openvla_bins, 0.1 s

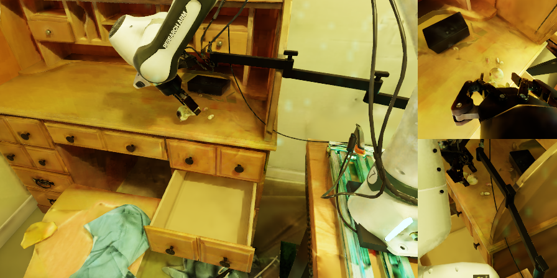R -56 -106 852, 49 48 73, 54 50 -68, 76. Camera 509, 0 -79 -61

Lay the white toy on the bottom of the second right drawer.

128 128 128 128 128 128 231
